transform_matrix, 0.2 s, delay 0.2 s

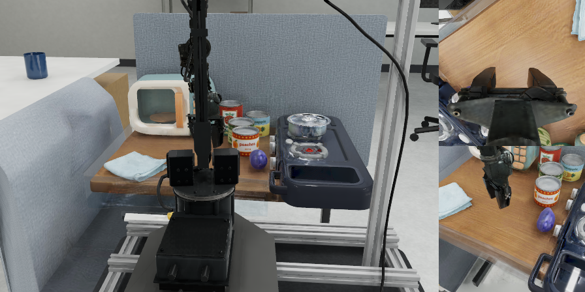R 280 25 73, -3 -13 -99, 53 84 -13, 40. Camera -598 -76 398, 93 8 -36, 9 -100 0
matrix: -0.845 0.534 -0.026 0.280 0.532 0.836 -0.132 0.025 -0.049 -0.126 -0.991 0.073; gripper: 0.040

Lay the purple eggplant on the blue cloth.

matrix: -0.960 0.279 -0.007 0.292 0.276 0.948 -0.159 -0.020 -0.038 -0.154 -0.987 0.077; gripper: 0.045
